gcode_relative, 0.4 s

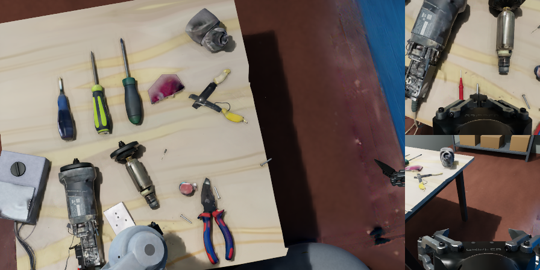R 291 -327 93, 77 23 -60, 25 -97 -4, 103. L 330 254 37, 19 1 -98, 13 -99 1, 3. Camera 207 160 1242, 23 -10 -97, -39 -92 0

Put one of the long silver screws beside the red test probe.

T2 G91 G1 X-0.9 Y2.3 Z-15.9 A0.1 B0.2 C0.5 S13.1
